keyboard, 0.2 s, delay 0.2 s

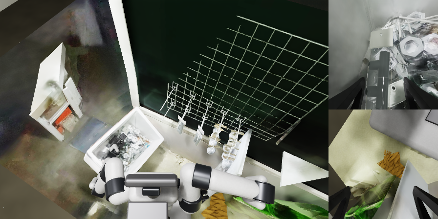R 191 1244 143, 7 91 -40, -35 40 85, 89. L -351 1456 580, 12 66 74, 74 44 -50, 54. Camera 1822, 0 86 50, 100 0 0

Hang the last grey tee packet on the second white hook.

L> a3 f3 w2
